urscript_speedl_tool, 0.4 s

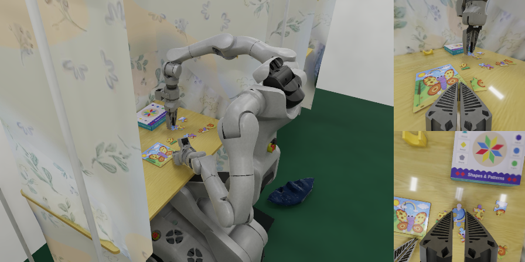R -140 1004 1525, -4 100 2, 45 0 89, 36. L -109 1041 1322, -36 49 79, 91 0 41, 4. Camera 1061, 0 56 83, 100 0 0

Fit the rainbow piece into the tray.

speedl(in_tool([-0.002, 0.000, 0.006, 0.00, 0.00, 0.00]), a=5) # right
rq_move(182) # right
speedl(in_tool([0.000, 0.000, 0.000, 0.00, 0.00, 0.00]), a=5) # left
rq_move(246) # left
